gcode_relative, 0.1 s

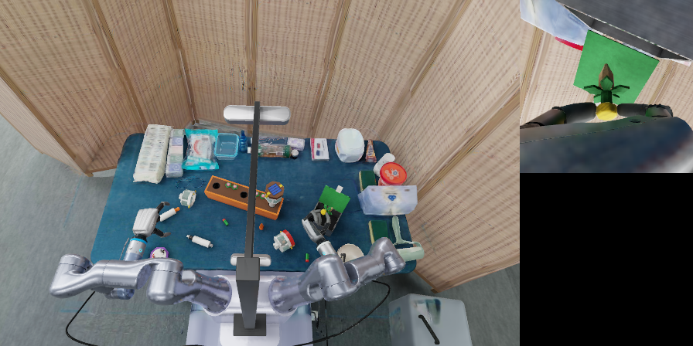R 353 -296 138, 77 -63 -8, 56 73 -39, 21, tips -11 101 115, -23 127 134, -28 82 85, -45 82 78, -63 85 73. L 287 335 177, 35 -60 -72, 93 12 36, 103, tips 0 66 143, 9 159 147, 16 84 79, 34 89 74, 51 88 66. Camera -188 -7 1331, 52 -1 -85, 2 -100 3

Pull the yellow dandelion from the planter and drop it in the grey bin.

T1 G91 G1 X-0.8 Y-0.1 Z-3.2 A0.0 B0.0 C0.0 S0.0
T2 G91 G1 X0.0 Y0.0 Z0.0 A0.0 B0.0 C0.0 S102.4
